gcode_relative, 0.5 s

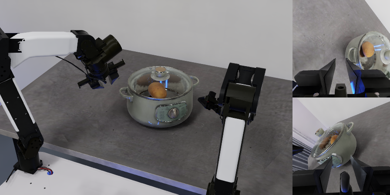R 398 -147 126, 46 84 -29, 59 -53 -61, 46. L 301 178 176, 54 9 -84, 63 -70 33, 27. Camera -674 -375 847, 77 32 -55, 38 -92 0

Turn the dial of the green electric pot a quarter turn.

T1 G91 G1 X-48.8 Y27.5 Z-12.0 A-12.2 B-15.3 C0.6 S35.3
T2 G91 G1 X0.3 Y0.1 Z-0.5 A0.1 B0.0 C0.3 S27.6
